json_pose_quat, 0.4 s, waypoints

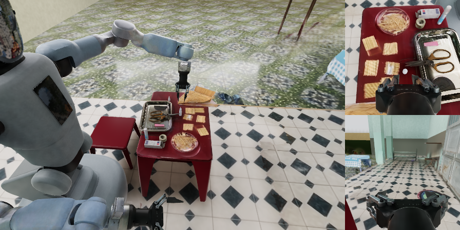R 543 -205 160, 96 15 -26, 16 -99 2, 103. L 496 493 106, -3 -34 -94, -100 8 1, 35. Camera 521 -424 827, -7 73 -68, 100 9 0
{"right": {"position": [0.543, -0.205, 0.160], "rotation": [0.041, -0.790, -0.069, -0.608], "gripper": 0.103}, "left": {"position": [0.496, 0.493, 0.106], "rotation": [0.128, 0.668, -0.724, 0.113], "gripper": 0.035}}

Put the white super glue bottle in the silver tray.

{"left": {"position": [0.492, 0.473, 0.055], "rotation": [0.127, 0.668, -0.724, 0.114]}}
